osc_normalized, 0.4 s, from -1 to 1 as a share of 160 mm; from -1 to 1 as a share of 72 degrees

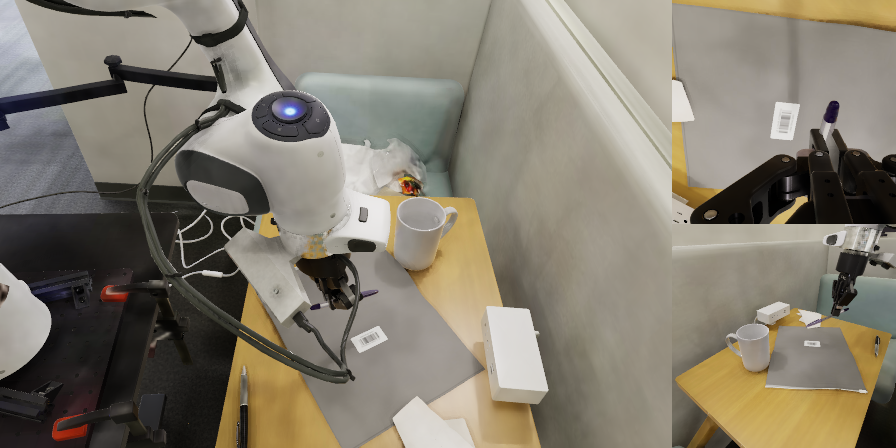R 462 30 145, 12 10 -99, -53 85 3, 8. Camera 435 -380 713, 5 70 -71, 100 -8 0

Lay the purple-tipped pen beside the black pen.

[-0.086, -0.120, -0.090, 0.027, -0.030, 0.112, 1.00]
